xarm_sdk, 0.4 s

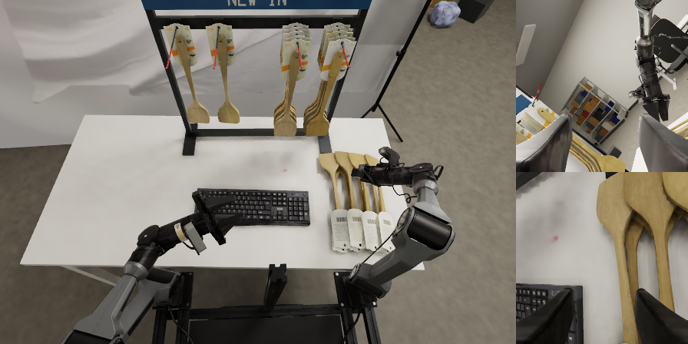R 351 -340 156, 43 51 -75, -6 -81 -58, 44. L 139 80 355, 31 -92 21, -50 -35 -79, 50. Camera -146 24 1016, 51 0 -86, 0 -100 0
right.set_servo_cartesian([350.9, -339.6, 156.1, -142.1, -18.4, -18.1])
right.set_gripper_position(373)
left.set_servo_cartesian([138.6, 80.2, 354.6, -74.8, -34.8, -170.0])
left.set_gripper_position(429)

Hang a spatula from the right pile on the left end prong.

right.set_servo_cartesian([357.4, -401.7, 140.7, -148.3, -23.8, -17.6])
left.set_servo_cartesian([138.5, 80.2, 354.6, -74.8, -34.8, -170.0])
left.set_gripper_position(424)
